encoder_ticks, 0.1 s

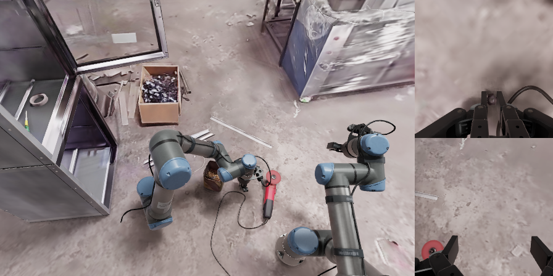R joints -72 -54 -112 -76 81 16, 379 -443 424, 48 -1 -88, -1 -100 1, 88. L joints -136 -107 -120 -43 90 14, 245 -60 27, 0 0 -100, -87 -49 0, 14. Camera -365 -62 1357, 54 19 -82, 33 -94 0
1230,1432,775,1182,2970,2225,88,497,831,684,1557,3074,2204,14

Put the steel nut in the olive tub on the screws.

1230,1432,775,1182,2970,2225,88,497,853,694,1527,3074,2203,0
